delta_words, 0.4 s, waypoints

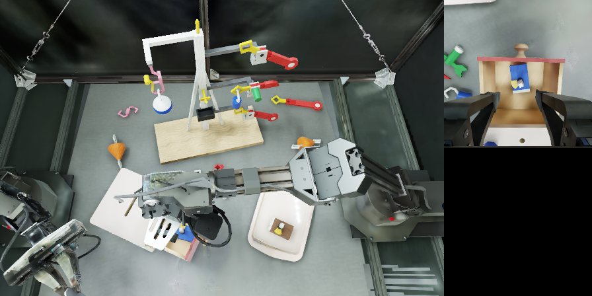R -90 704 130, 12 99 -7, -38 -1 -92, 46. L -266 613 -9, 69 1 -73, -73 0 -69, 3. Camera 821, 1 91 42, 100 -1 0

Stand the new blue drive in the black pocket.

R right 6 down 83 near 7 tipaway 0 open 1 L right 0 close 3
